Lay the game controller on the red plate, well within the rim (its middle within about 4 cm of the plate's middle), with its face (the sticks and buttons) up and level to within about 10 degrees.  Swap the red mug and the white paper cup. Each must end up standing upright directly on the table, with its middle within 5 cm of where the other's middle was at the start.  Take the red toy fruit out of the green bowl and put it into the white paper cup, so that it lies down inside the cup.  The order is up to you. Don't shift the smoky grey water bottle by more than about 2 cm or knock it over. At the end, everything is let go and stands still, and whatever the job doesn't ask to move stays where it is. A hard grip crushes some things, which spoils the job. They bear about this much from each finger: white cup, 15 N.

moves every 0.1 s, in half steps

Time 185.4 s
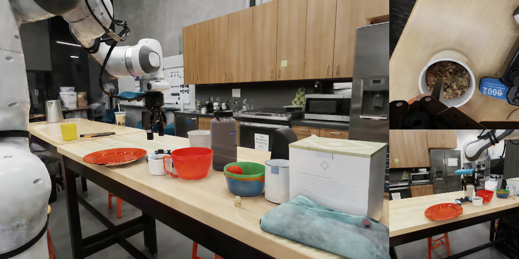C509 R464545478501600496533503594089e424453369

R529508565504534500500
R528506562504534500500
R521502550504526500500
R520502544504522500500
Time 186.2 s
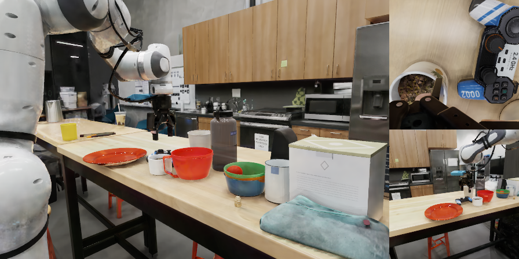C509 R469547488499600498554502584089e432456377

R510502532503516499500
R510500532503514499500
R509500530503514499500
R510498523503510499500
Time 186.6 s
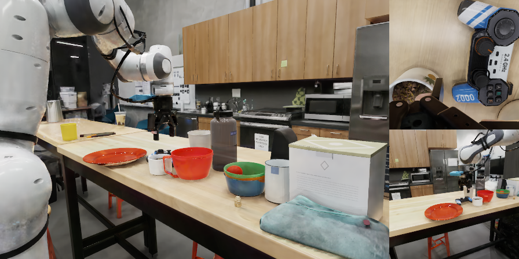C509 R470548490499600499558501581089e434458379

R509498518501506498500
R506496514
R505496512
R504496509
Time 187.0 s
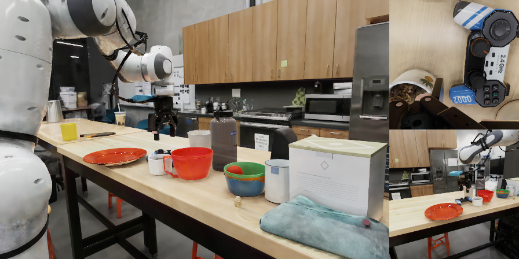C509 R470548492499600499559501581089e435458380

R504496509
R503496506
R503498504
hold
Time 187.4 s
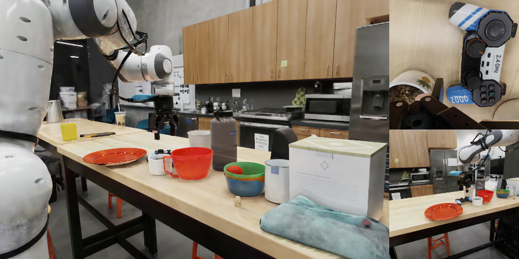C509 R471547493500600500560500580089e435458380

hold
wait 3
R498524504500504500493
R495550509500508500493
R497570510500508500495
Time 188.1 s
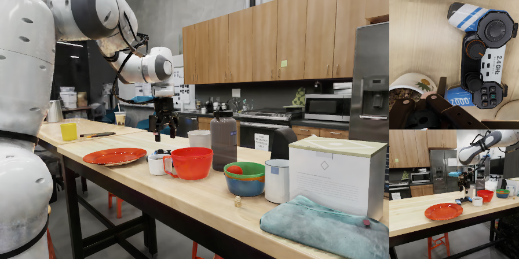C509 R470550493500600499562501579081e436459381

R497578510
R499572506
R501550503
R500536500
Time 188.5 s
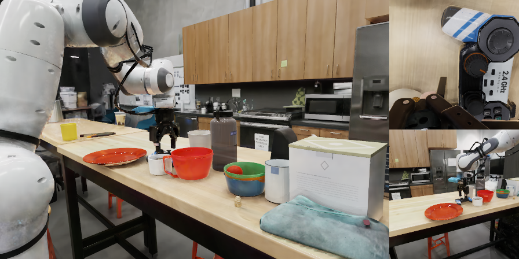C509 R470560494499600498563503578081e439461385

R501528498
R499526497
R499526497
R499526497
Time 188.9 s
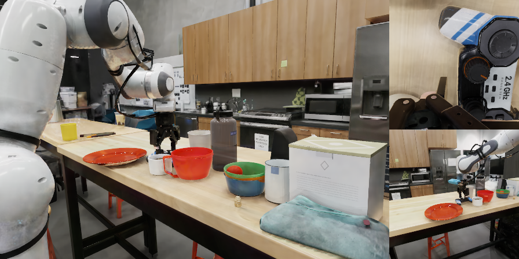C509 R470563494499600498563502578081e439462385

R499526497
R499526497
R499524497
R499518497
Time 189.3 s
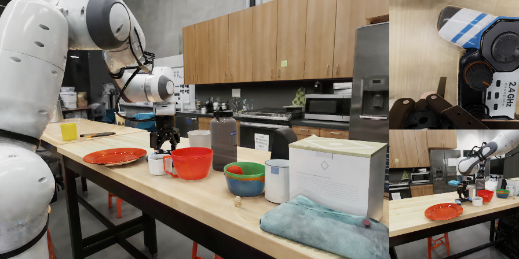C509 R470566494499600498563502578081e440463386

R499512497
R499506497
R499504497
R500502496
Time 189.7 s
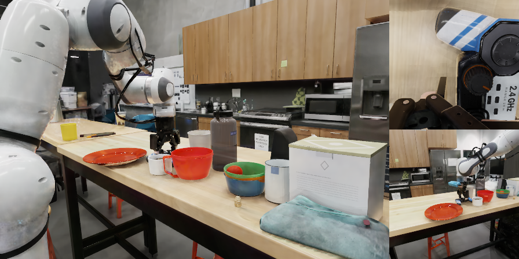C509 R470567495499600499563501578081e440463386

R501500494
R501496494
R501494494
R501494494
